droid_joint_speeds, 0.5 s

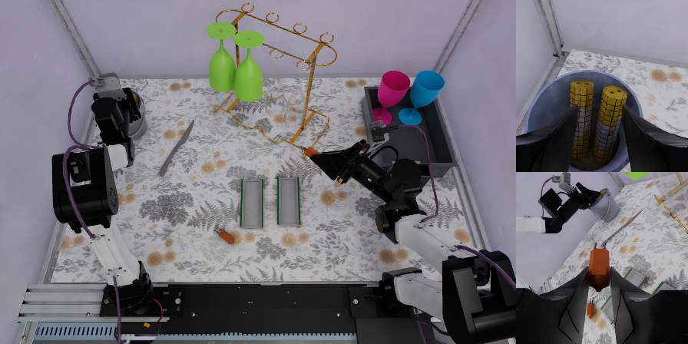R joints 11 65 20 52 -39 46, 289 -123 227, 65 76 9, 61 -44 -66, 20. L joints 11 110 58 45 -2 -1, 534 416 141, 97 23 -12, 23 -97 0, 45. Camera -173 11 945, 50 1 -86, 1 -100 -1

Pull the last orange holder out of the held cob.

[0.00, 0.00, 0.00, 0.00, 0.00, 0.00, 1.00, 0.00, -0.21, -0.02, -0.20, -0.01, 0.00, 0.50]
